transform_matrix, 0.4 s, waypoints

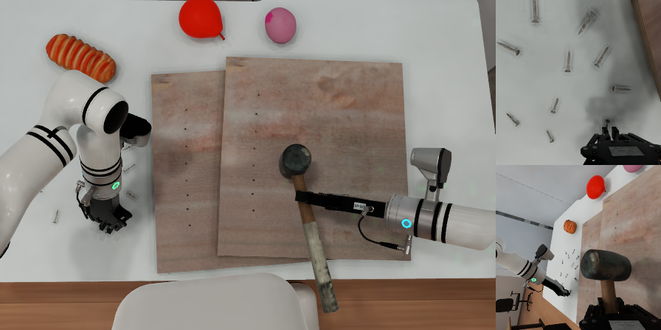R 259 -134 120, 24 83 -50, 11 -53 -84, 24. L 225 219 20, -39 17 -90, -40 -91 0, 10. Camera 144 -11 881, 22 -3 -98, -2 -100 3
right matrix: 0.964 0.108 0.243 0.259 -0.150 -0.533 0.833 -0.134 0.220 -0.839 -0.498 0.120; gripper: 0.024
left matrix: 0.826 -0.404 -0.392 0.225 -0.366 -0.915 0.172 0.219 -0.428 0.001 -0.904 0.020; gripper: 0.010

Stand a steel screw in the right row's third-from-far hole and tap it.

right matrix: 0.969 0.120 0.218 0.260 -0.134 -0.486 0.863 -0.128 0.209 -0.866 -0.455 0.121; gripper: 0.000
left matrix: 0.827 -0.401 -0.394 0.224 -0.362 -0.916 0.172 0.218 -0.430 0.000 -0.903 0.018
